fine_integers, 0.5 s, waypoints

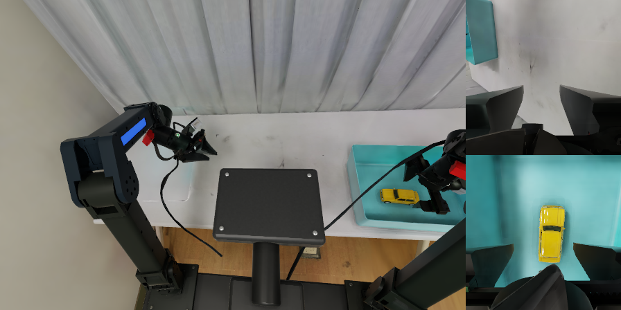R 296 -412 81, -2 7 -100, 100 0 -2, 84. L 349 186 178, 1 -71 -71, -3 71 -71, 41. Camera 1 -1 778, 50 16 -85, 10 -99 -13
29570,-41173,8091,-21781,-21735,-475,8370,34852,18554,17788,461,-28976,12000,4102

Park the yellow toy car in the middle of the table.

29963,-42343,1773,-22500,-21681,-102,4336,34847,18557,17782,471,-28971,11998,4028
